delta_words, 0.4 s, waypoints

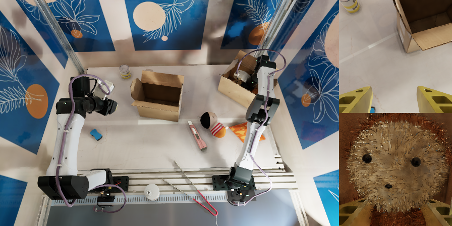R 413 919 685, -19 96 22, 60 -7 80, 46. L -272 716 464, 27 78 56, 89 1 -45, 42. Camera 998, -1 87 50, 100 1 0

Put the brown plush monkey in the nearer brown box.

R down 28 near 10 tipnear 5 tipleft 2 close 6 L right 9 up 6 near 5 tipaway 1 cw 2 tipright 2
